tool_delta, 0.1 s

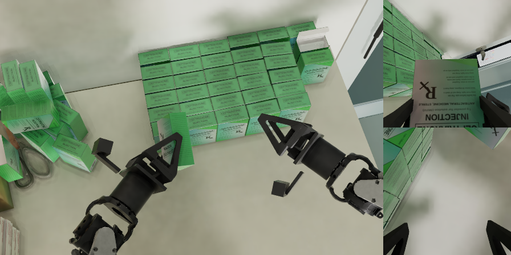R 145 804 358, -75 7 65, -36 -88 -32, 83. L -39 807 315, 54 9 84, 40 -90 -16, 63. Camera 1002, 0 92 39, 100 0 0

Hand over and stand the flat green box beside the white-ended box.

R555529499474485519501 L492529539475501491497
